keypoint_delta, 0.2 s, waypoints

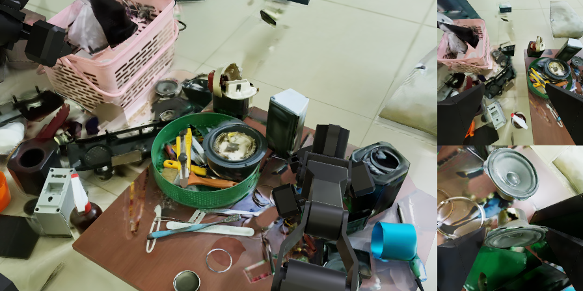R 216 730 571, 24 81 54, 93 -35 10, 85. L -295 424 659, 39 68 62, 85 0 -52, 86. Camera 769, 0 72 70, 100 0 0

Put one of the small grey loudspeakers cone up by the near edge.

R500500500531487504466512497 L500500500500500500500500500
